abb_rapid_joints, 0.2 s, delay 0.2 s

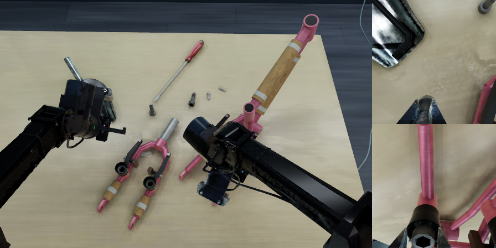R joints 42 101 84 -69 23 -107, 300 -127 111, 28 -25 -93, 52 85 -7, 29. L joints -13 95 74 -40 -1 0, 404 217 111, 45 -9 -89, -20 -98 -1, 12. Camera -11 -6 849, 50 0 -86, 0 -100 0
T_ROB_R: MoveAbsJ [41.7,100.6,83.8,-69.1,23.5,-107.3], vmax, fine, tool0;
T_ROB_R: g_MoveTo 28.6;
T_ROB_L: MoveAbsJ [-13.5,95.3,73.9,-39.5,-1.4,0.2], vmax, fine, tool0;
T_ROB_L: g_MoveTo 11.7;

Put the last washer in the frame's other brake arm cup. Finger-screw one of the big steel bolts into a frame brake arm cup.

T_ROB_R: MoveAbsJ [41.7,100.4,84.1,-69.1,24.1,-107.8], vmax, fine, tool0;
T_ROB_R: g_MoveTo 0.0;
T_ROB_L: g_MoveTo 0.0;
